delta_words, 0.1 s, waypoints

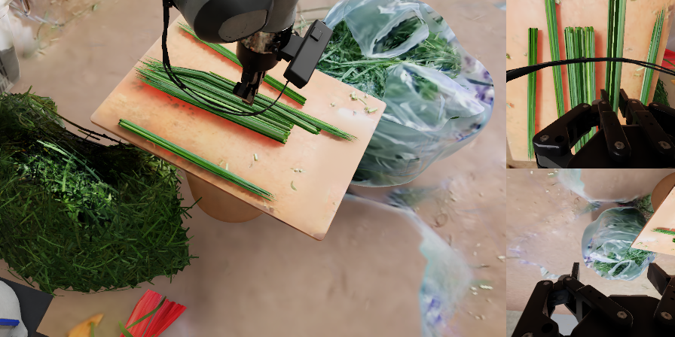R 505 459 215, 14 88 46, -96 2 26, 87. L 74 705 512, 0 100 0, -42 0 -91, 17. Camera 854, 10 89 45, 99 -11 0

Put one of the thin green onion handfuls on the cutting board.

L left 9 up 3 away 12 ccw 1 close 17
